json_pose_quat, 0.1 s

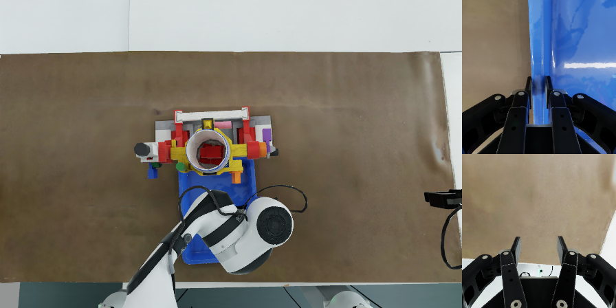R 429 -454 306, 0 0 -100, 9 -100 0, 54. L 385 -73 38, 1 2 -100, -5 100 1, 18. Camera 459 2 858, 12 0 -99, -1 -100 0
{"right": {"position": [0.429, -0.454, 0.306], "rotation": [0.001, -0.999, -0.043, 0.000], "gripper": 0.054}, "left": {"position": [0.385, -0.073, 0.038], "rotation": [0.004, -0.025, 1.000, 0.007], "gripper": 0.018}}

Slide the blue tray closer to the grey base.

{"left": {"position": [0.387, -0.073, 0.035], "rotation": [-0.002, -0.028, 1.000, 0.003], "gripper": 0.000}}
